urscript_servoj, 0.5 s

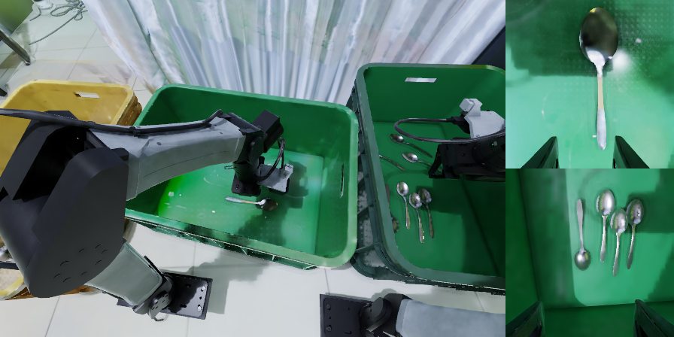R joints -24 92 81 -71 0 -23, 288 -356 257, 14 -6 -99, -1 -100 6, 60. L joints -32 105 65 -48 -1 61, 276 59 126, 4 -2 -100, -100 6 -4, 35. Camera 56 -3 653, 46 11 -88, 12 -99 -6
servoj([-0.4122, 1.5977, 1.4119, -1.2369, -0.0032, -0.4055]) # right
rq_move(100) # right
servoj([-0.5597, 1.8244, 1.1413, -0.8440, -0.0109, 1.0686]) # left
rq_move(163) # left

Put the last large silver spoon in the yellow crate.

rq_move(99) # right
servoj([-0.5758, 1.8864, 1.0804, -0.7686, -0.0092, 1.0744]) # left
rq_move(161) # left
